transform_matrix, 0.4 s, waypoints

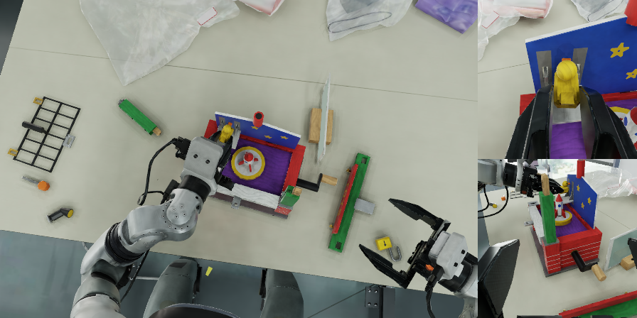R 233 -220 193, 44 89 -13, 90 -44 -1, 82. L 345 47 136, 91 -24 -34, -26 -97 0, 17. Camera 141 -16 837, 24 4 -97, 17 -98 0
right matrix: 0.066 0.898 0.435 0.233 0.113 -0.440 0.891 -0.220 0.991 -0.009 -0.131 0.193; gripper: 0.082
left matrix: 0.330 -0.255 0.909 0.345 -0.088 -0.967 -0.240 0.047 0.940 -0.001 -0.342 0.136; gripper: 0.017

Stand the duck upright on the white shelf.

right matrix: 0.065 0.899 0.434 0.233 0.113 -0.438 0.892 -0.220 0.991 -0.009 -0.130 0.193
left matrix: 0.332 -0.257 0.908 0.344 -0.086 -0.966 -0.242 0.047 0.940 0.002 -0.342 0.129; gripper: 0.000
